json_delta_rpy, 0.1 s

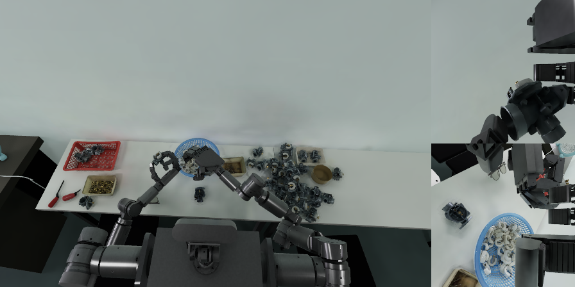R 442 98 294, -6 49 -87, -96 -28 -9, 77, tips -59 -49 146, -82 -138 145, -57 -156 143, -6 -90 64. L 513 294 249, 64 73 25, 69 -69 24, 64, tips -57 71 136, -76 160 130, -35 143 124, -11 105 33. Camera -96 -32 1284, 57 3 -82, 4 -100 0

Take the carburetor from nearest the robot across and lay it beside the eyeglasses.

{"right": {"grip": 0.65}, "left": {"position": {"x": 0.6, "y": 36.6, "z": -17.1}, "rotation": {"roll": -10.9, "pitch": 3.5, "yaw": 5.9}, "grip": 0.34}}
